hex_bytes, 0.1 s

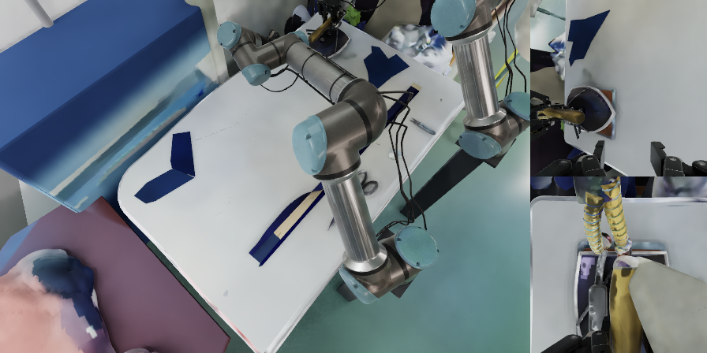R 229 993 1193, 0 100 0, 74 0 -67, 35. L 4 901 934, 46 74 49, -50 67 -55, 51. Camera 1107, -4 90 43, 100 4 0

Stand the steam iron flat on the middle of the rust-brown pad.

7FC8028097FF8007F725C8008008008008008006B0
